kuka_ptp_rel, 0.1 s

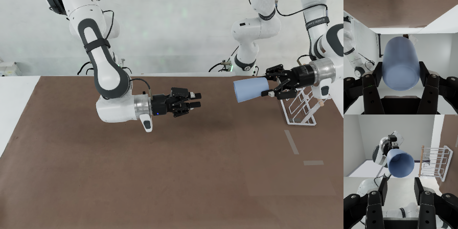R joints -3 20 25 -107 96 108 -40, 545 58 291, -9 99 6, -1 6 -100, 44. L joints 3 -7 6 -122 -70 89 -61, 511 279 323, 5 -95 -30, 100 5 2, 65. Camera 1051 -49 891, -59 2 -80, 2 100 1

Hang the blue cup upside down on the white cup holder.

R: PTP_REL {A1 -0.25, A2 -0.22, A3 -0.17, A4 -0.25, A5 -0.11, A6 -0.39, A7 0.01}
R: GRIP(43.7)
L: PTP_REL {A1 0.58, A2 -0.73, A3 0.00, A4 1.16, A5 4.10, A6 0.14, A7 -1.19}
L: GRIP(24.3)
